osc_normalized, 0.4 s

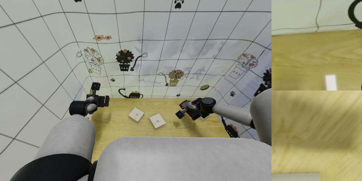R 431 -322 66, 12 -23 -96, 89 46 0, 89. L 467 289 179, 74 -8 -67, -9 -100 1, 89. Base. Camera 63 58 687, 69 1 -72, 1 -100 0

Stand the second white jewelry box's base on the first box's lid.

[0.111, -0.616, 0.008, -0.179, -0.078, 0.018, -1.00, 0.000, 0.000, 0.000, 0.000, 0.000, 0.000, -0.98, 0.000, 0.000, 0.000]
